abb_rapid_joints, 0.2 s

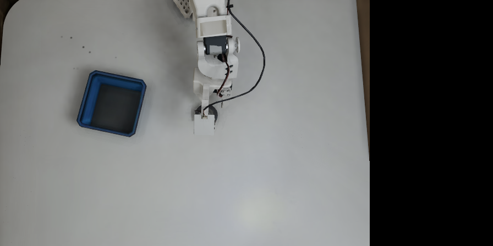R joints -4 -9 32 46 82, 222 23 60, 34 2 -94, -10 -99 -5, 21. Camera 385 -35 723, -19 -1 -98, 3 100 -1
MoveAbsJ [-4.1,-9.0,32.0,46.3,82.3], vmax, fine, tool0;
g_MoveTo 20.9;

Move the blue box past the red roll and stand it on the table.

MoveAbsJ [-4.2,-11.3,33.0,46.2,81.9], vmax, fine, tool0;
g_MoveTo 21.0;
